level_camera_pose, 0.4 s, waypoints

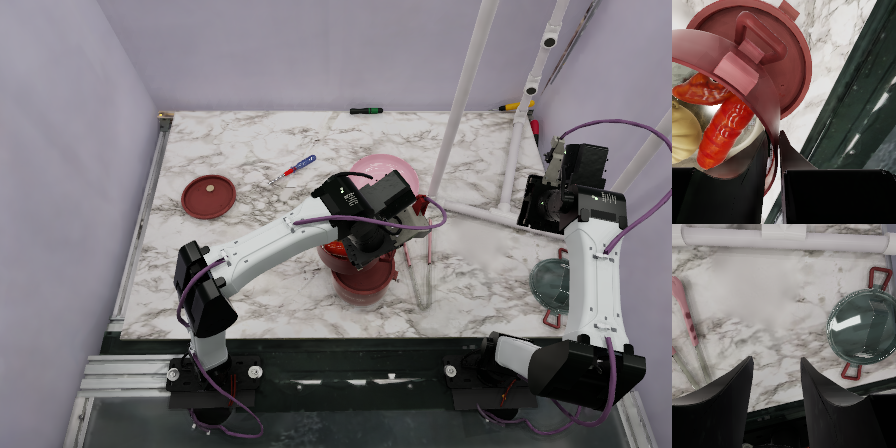R 415 749 433, 13 83 54, 97 -1 -23, 39. L 67 772 352, 32 94 11, 33 0 -94, 9. Camera 972, 1 87 49, 100 -1 0
R604687358513583554597499477039 L517693338532594511533500406009

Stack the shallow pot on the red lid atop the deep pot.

R604687358514583554597499476038 L517695339531594511533500406000
